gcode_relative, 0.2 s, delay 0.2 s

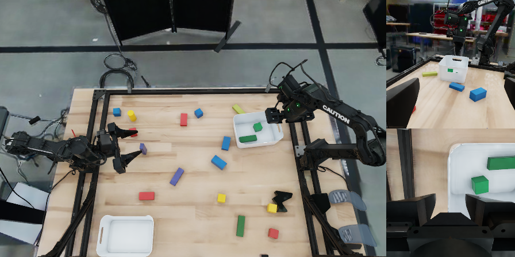R 158 -352 107, 8 12 -99, -12 99 11, 44. L 33 221 205, 28 -96 1, -96 -28 7, 79. Camera -314 2 1072, 42 1 -91, 0 -100 -2

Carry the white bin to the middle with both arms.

T1 G91 G1 X0.2 Y-0.6 Z-0.2 A-0.1 B0.0 C0.1 S45.1
